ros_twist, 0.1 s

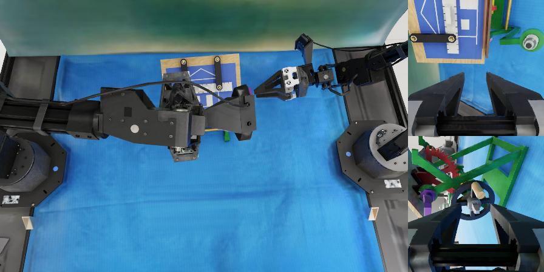R 170 -163 108, -5 96 -29, 24 -27 -93, 35. L 43 40 258, 52 5 -85, -85 -7 -52, 26. Camera -207 3 771, 36 -1 -93, -3 -100 0

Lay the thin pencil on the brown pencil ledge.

right_twist: {linear: {x: 0.000, y: 0.000, z: 0.000}, angular: {x: 0.00, y: 0.00, z: 0.00}}
right_gripper: {position: 0.036}
left_twist: {linear: {x: -0.008, y: 0.030, z: 0.008}, angular: {x: 0.00, y: 0.00, z: 0.00}}
left_gripper: {position: 0.026}
